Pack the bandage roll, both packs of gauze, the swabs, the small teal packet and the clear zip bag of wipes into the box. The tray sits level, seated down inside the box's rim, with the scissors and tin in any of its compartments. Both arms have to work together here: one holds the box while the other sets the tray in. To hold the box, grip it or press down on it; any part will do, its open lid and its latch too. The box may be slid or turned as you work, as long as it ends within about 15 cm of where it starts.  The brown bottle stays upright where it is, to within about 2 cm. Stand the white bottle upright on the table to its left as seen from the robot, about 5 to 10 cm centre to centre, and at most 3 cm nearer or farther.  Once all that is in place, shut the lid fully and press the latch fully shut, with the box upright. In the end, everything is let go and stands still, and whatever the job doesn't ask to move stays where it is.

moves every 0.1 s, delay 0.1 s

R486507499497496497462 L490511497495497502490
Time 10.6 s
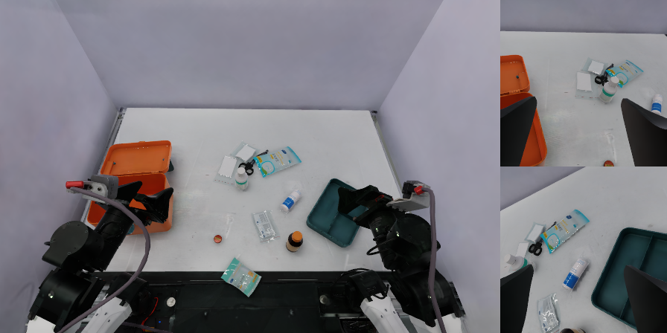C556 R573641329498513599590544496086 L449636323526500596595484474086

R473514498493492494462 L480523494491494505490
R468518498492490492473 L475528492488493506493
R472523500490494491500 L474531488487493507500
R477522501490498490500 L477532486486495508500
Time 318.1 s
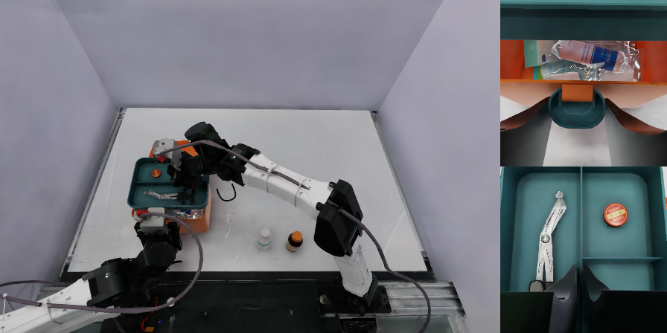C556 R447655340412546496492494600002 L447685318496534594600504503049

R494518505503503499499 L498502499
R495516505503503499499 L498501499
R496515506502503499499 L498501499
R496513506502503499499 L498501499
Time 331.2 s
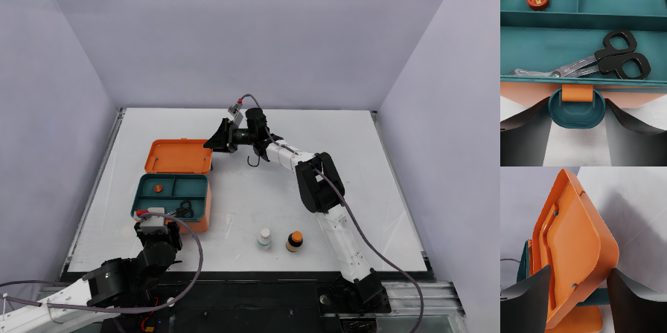C556 R467676398403513519520587545050 L447685318496534594600504503049

R498433477539492497500 L498501499
R498440471537492496500 L498501499
R497448466536492496500 L498501499
R497456462535491495500 L498501499
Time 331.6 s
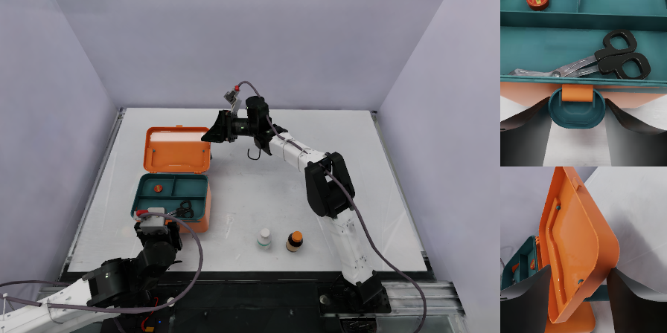C556 R467660394402511519521567571050 L447685318496534594600504503049

R497461459534491495500 L498501499
R497466455533491494500 L498501499
R497469453533491495500 L498501499
R497472452533491495500 L498501499
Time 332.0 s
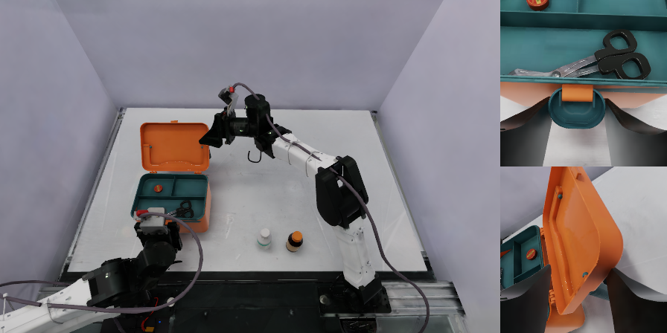C556 R467652384402511518521542588050 L447685318496534594600504503049

R497475452534491495500 L498501499
R497478453535491495500 L498501499
R497482453535491496500 L498501499
R497486454535492496500 L498501499
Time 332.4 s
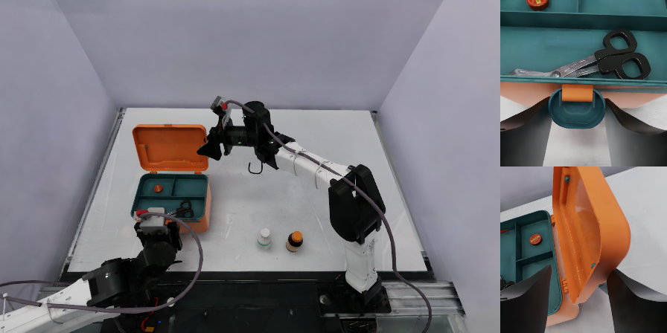C556 R466647370402514515517516597050 L447685318496534594600504503049

R499489456535492496500 L498501499
R500492460536493497500 L498501499
R502496462535494497500 L498501499
R503501465536495497500 L498501499
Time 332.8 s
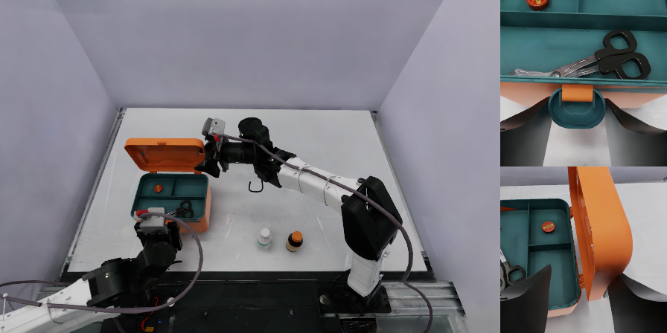C556 R465648355402515511509487599050 L447685318496534594600504503049

R503505467535495497500 L498501499
R503510469535496496500 L498501499
R504513472534496496500 L498501499
R505516477535497497500 L498501499
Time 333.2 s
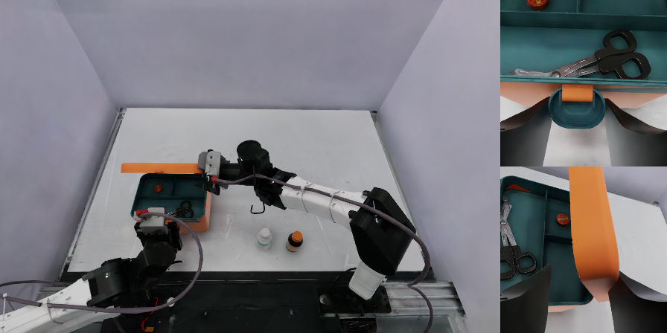C556 R465653342402516508501459591050 L447685318496534594600504503049

R505518478534497497500 L498501499
R505521481534497497500 L498501499
R504523483534497497500 L498501499
R511518488527498498500 L498501499
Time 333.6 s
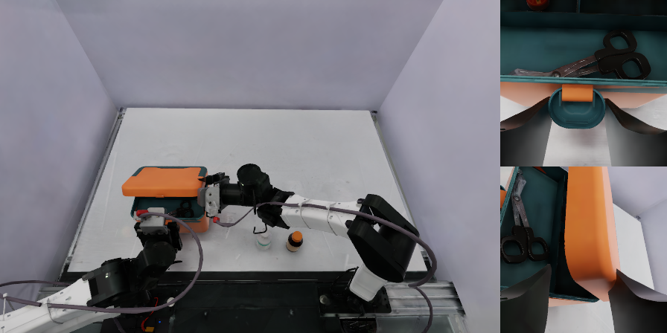C556 R465662334402518508494434575050 L447685318496534594600504503049

R516510494522499500500 L498501499
R524497501516500502500 L498501499
R532498500510501501500 L498501499
R529488500499503495460 L498501499499500503514
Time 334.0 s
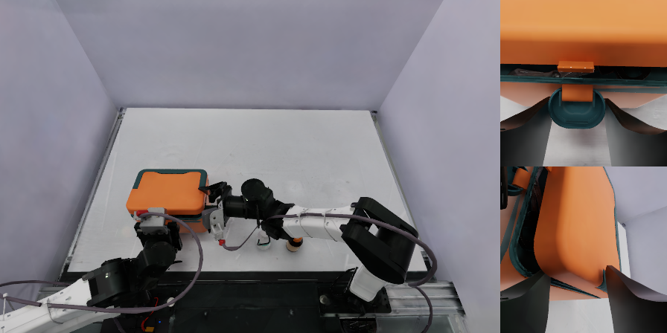C556 R468667330402518509491422561049 L447685318496534594600504503049

R522478503492504491460 L498501499499500503514
R507468503486505488462 L499506492499501503514
R497464505482507486489 L497504487503499501500
R486486507478508483500 L497503482505497499500
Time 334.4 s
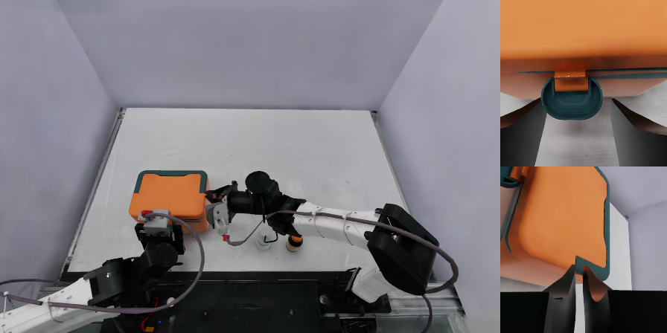C556 R471659331404524510488425565002 L449689314501540592600507496062

R480512506475508480500 L490502482507492499500
R474536504474506479500 L485495493509488499500
R477549502475506479500 L486482505513487495500
R489539500481505483500 L492471513515488489500
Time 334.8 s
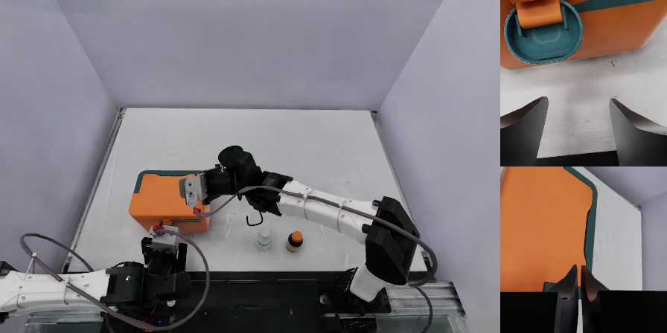C556 R460653336408538511484439578000 L448698305501547588598517490062

R497526498488504489500 L499468514515492488460
R499516497492503494500 L501470514514494492460
R499515498495502498500 L502472513514496495463
R499517498497501499500 L502474513513496496491
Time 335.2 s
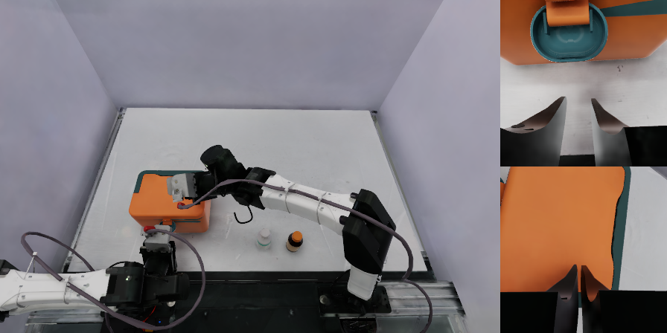C556 R457662337414550509480451585000 L447696306499545589600509496022

R499513498 L500480511511497498494
R500512498 L499485509509498499500
R500514498 L498490506507498500500
R501518498 L499493504505499501500
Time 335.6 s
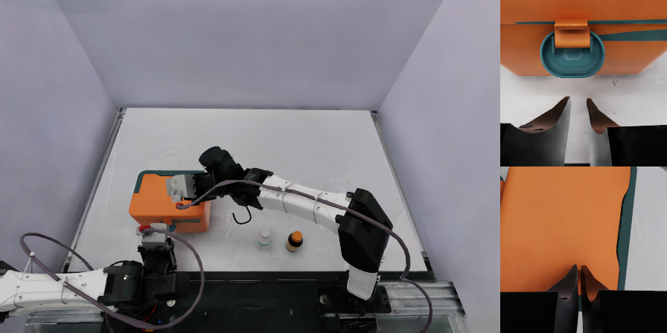C556 R457664337414551509480452586000 L448692308498538592600506500015

R500517498 L500496502503500501500
R501518497
R502521497
R502523496
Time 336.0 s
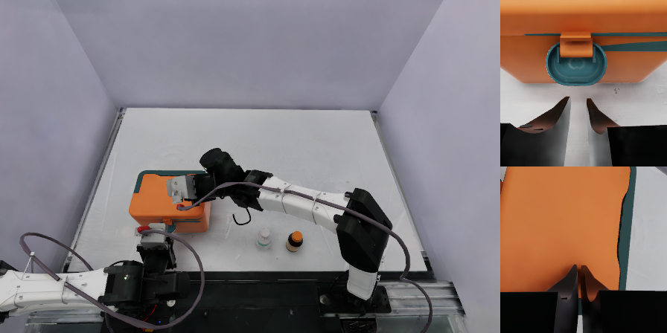C556 R456664337413549509481451585000 L447690309497535594600507501015

R503523496497500498500
R504523495496500497500
R505523495496500496500
R505523495496500496500
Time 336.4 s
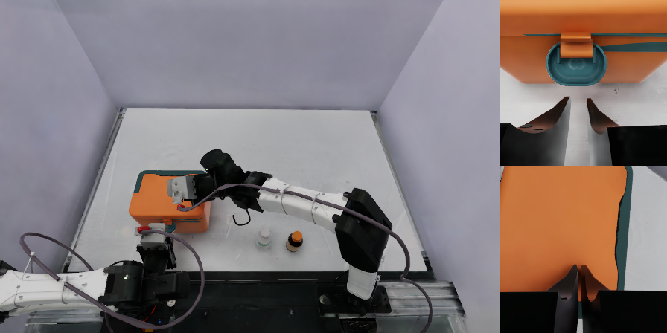C556 R456664338413547510482449584000 L447690309497534594600507501015

R505523495496500496500
R505523495496500496500
R506523494496500496500
R506523494495500495500
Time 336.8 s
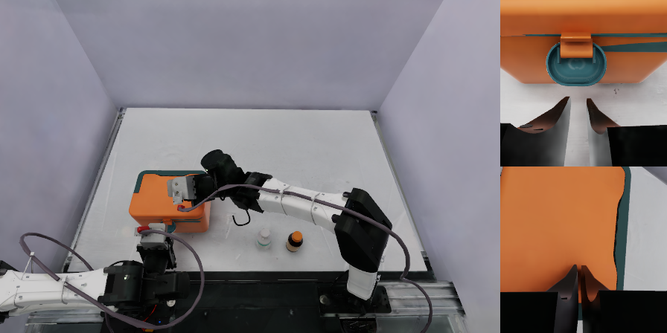C556 R455664338412546510483448584000 L447690309497534594600506501015

R507523494495500494500
R508523493494500493500
R508523493494500493500
R508522493495500493500
R508522493495500493500
R508522493495500493500
R508522493495500493500
R508522493494500493500 L499502507
R508522493494500493500 L499502514
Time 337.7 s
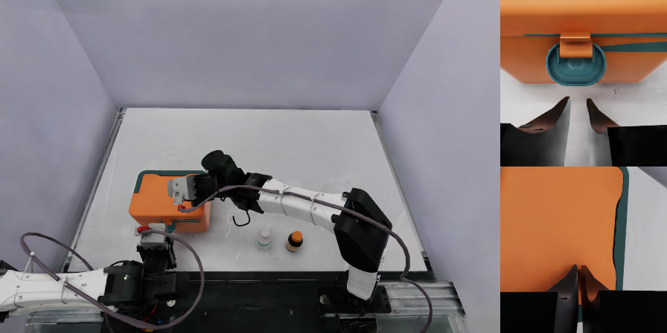C556 R455664338411545511484448584000 L447690309497535594600507501015

R508522493495500493500 L499507517499499501500
R508522493494500493500 L502513516499502503500
R508522493495500493500 L507512509498505507500
R508522493494500493500 L508505506499505505500
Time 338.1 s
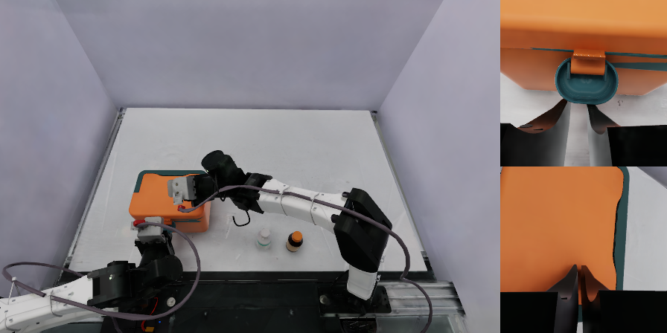C556 R455664338411545511484448584000 L446691314494535593600504505015

R508522493494500493500 L508495502500505502500
R508522493494500493500 L507491501
R508522493494500493500 L505487500
R508522493494500493500 L505483499
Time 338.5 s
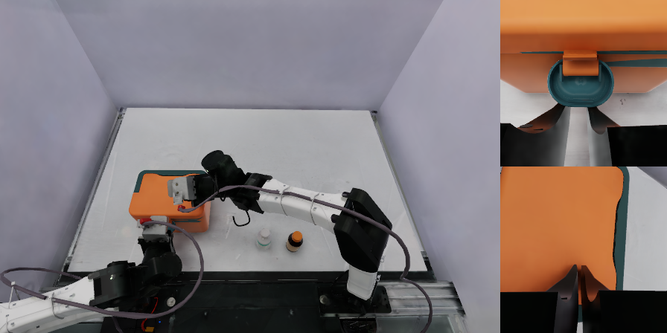C556 R455664338411545511484448584000 L446691314496536593600509501015

R508522493495500493500 L504481500
R508522493495500493500 L503481500
R507521493495500494500 L502481502502498497500
R507521493495500494500 L502480502502498496500
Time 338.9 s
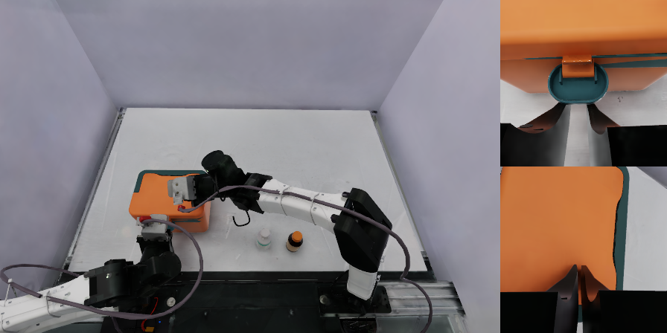C556 R455664338411545511484447584000 L446687313497537593599510499015

R507521493495500494500 L502481503503497496500
R507520493495500494500 L501482503502497497500
R507521493495500493500 L500485502502498499500
R507521493495500493500 L499486502502498499500
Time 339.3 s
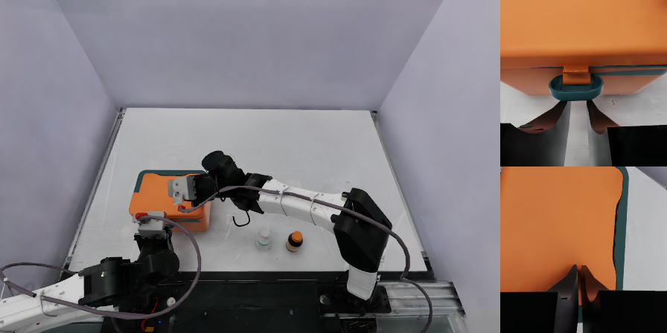C556 R455664338411544511484447583000 L447682313498537593600508499015

R507520493495500493500 L499490502502498499500
R507521493495500493500 L499493502502498499500
R508521493495500493500 L499494505502498499500
R508521493495500493500 L499494507502498499500
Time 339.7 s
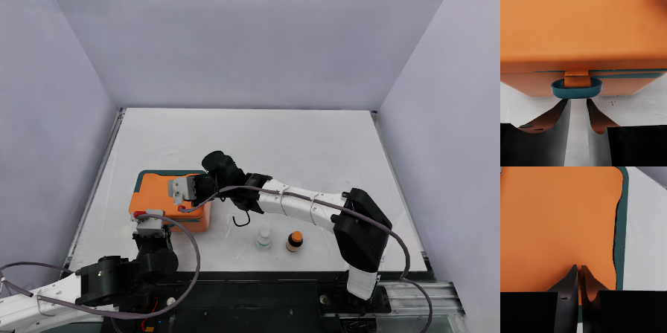C556 R455664338411544511484447583000 L447681313498537593600507499015

R507520493495500493500 L500494509502498499500
R507521493495500493500 L502494510
R507520493495500493500 L504496509
R507520493495500493500 L505497509
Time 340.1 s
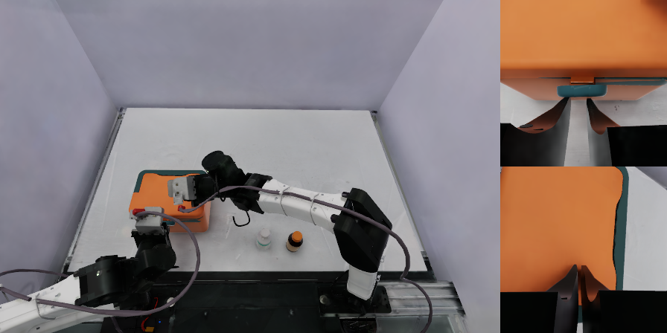C556 R455664338411544511484447583000 L446679315496536593600508501015

R507520493495500493500 L506498507
R507520493495500493500 L506499506
R507521493494500493500 L506499505502501497500
R507521493494500493500 L506499505502500496500
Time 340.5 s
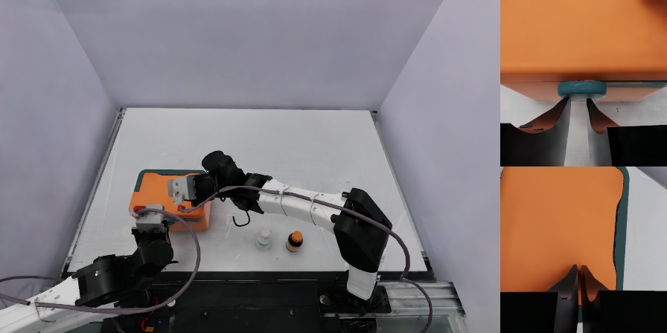C556 R455664338411544511484447583000 L446679316496537593599510500015

R507520493494500493500 L506499505502500496500
R507521493494499493500 L506499505502499496500
R507521492494499493500 L506499504502499496500
R507520492494499493500 L506499503502500496500
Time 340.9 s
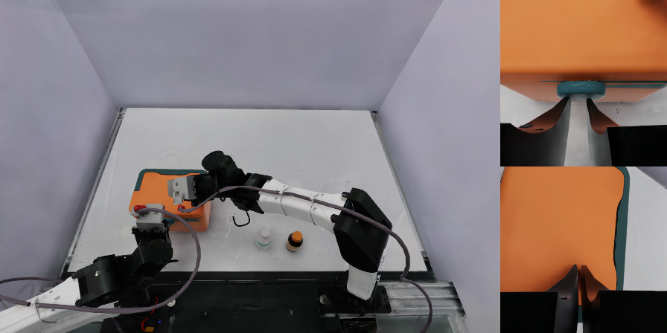C556 R455664338411544512485447583000 L446679316496536593600510500015

R507521492494499493500 L505499503501500497500
R507521492494499493500 L504499502
R507520492494499493500 L503499502
R507521492494499493500 L502499501
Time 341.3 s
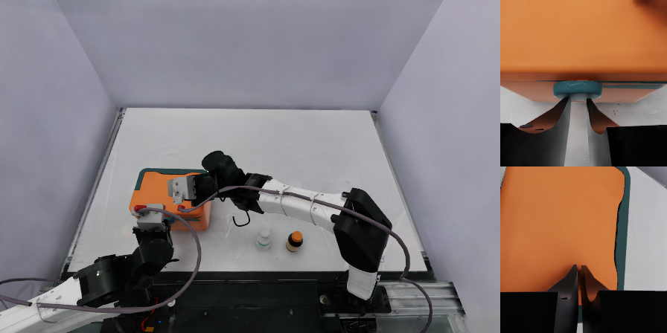C556 R455664338411544512485447584000 L447679316497536593600508500014

R507521492494499493500 L502499501
R510506492494499493540 L502496492
R513491491494499493540 L502493484
R515482491494499493540 L500491478
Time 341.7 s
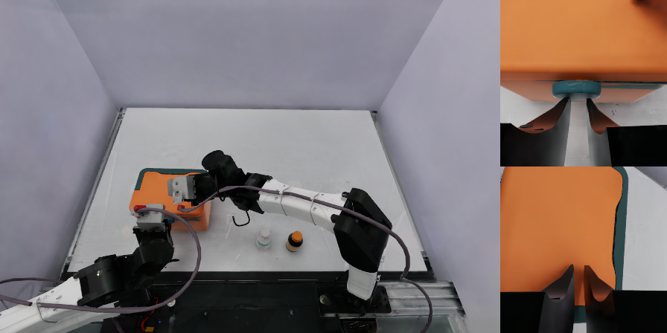C556 R455663339411544513486446583021 L448679316498536593600506499014

R537479488493498492513 L491469478501496501536
R555468490495498494509 L481450481503492502536
R549469491497498497500 L476454490504491502526
R534470499 L473469497505492504500
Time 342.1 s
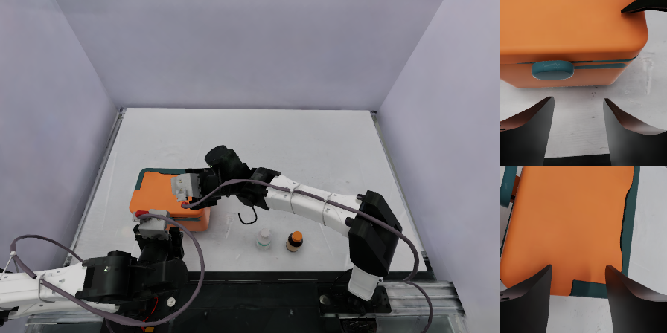C556 R464662335416553508480456588049 L454672308504540592600503494050

R510467504505498505500 L470486502505493505500
R497463504508496508500 L474489503505495505500
R494459507510497511500 L481488503505497505500
R492456509511497512500 L485488503505499505500
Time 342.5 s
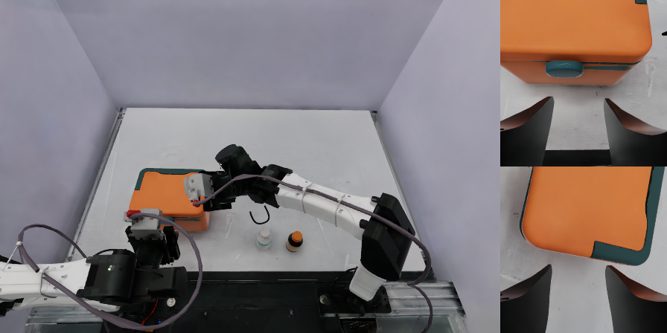C556 R471665334420560505478464591049 L451669307499540592600502500050

R492456510511497512500 L486487504505499505500
R492459510510498511500 L488489503505500505500
R492467509508499509500 L490492502504500506500
R493478507505500506500 L491496501502500506500
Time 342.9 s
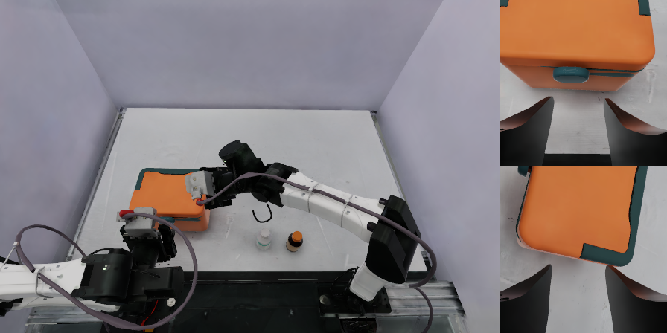C556 R471658334417555506478457588049 L449667308498536593600501502050

R495490504503500503500 L494499500500500505500
R498499502 L497501500500500504500
R500502501
R501503500
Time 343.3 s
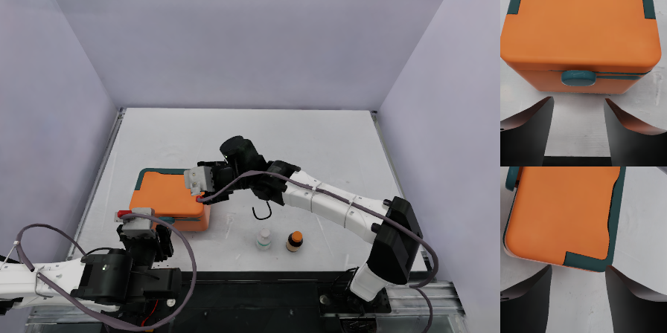C556 R469653336414550508480453586049 L447666308496535594600505502050

R501503500
R501503500
R501503500
R501503500
R501503500
R501503500
R501503500
R501503500
R501503500
R501503500
R501503500
R501503500
R500503500
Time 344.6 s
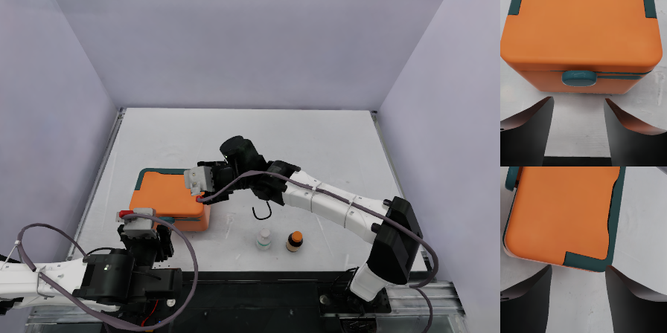C556 R469653336414550508480452586049 L447666308496535594600506502050

R500503500
R500502500
R500502500
hold
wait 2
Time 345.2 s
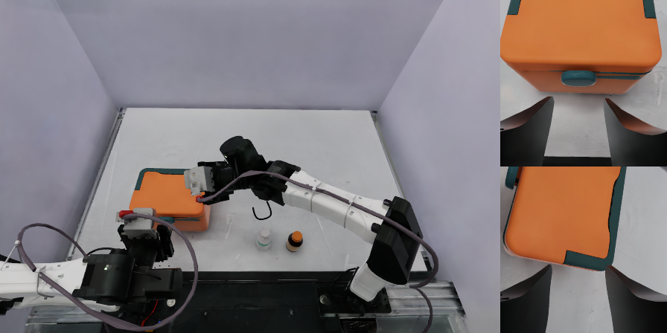C556 R469654336414551508480453586049 L447666308496535594600506502050

hold
hold
